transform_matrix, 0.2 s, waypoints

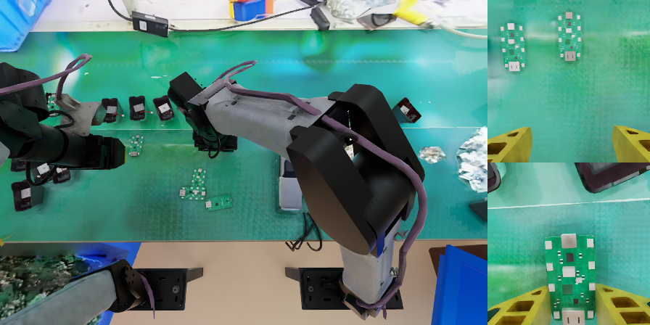R 340 68 31, 26 6 -96, 0 -100 -7, 30. L 265 301 119, 30 -2 -95, 0 -100 1, 57. Camera 57 -3 561, 40 0 -92, 0 -100 0
right matrix: 0.967 0.001 0.255 0.340 -0.016 -0.998 0.065 0.068 0.255 -0.067 -0.965 0.031; gripper: 0.030
left matrix: 0.953 -0.005 0.302 0.265 0.000 -1.000 -0.016 0.301 0.302 0.015 -0.953 0.119; gripper: 0.057

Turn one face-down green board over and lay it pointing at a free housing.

right matrix: 0.971 -0.008 0.239 0.338 -0.011 -1.000 0.012 0.055 0.239 -0.014 -0.971 0.020; gripper: 0.024
left matrix: 0.947 -0.005 0.320 0.270 -0.006 -1.000 0.001 0.305 0.320 -0.003 -0.947 0.126
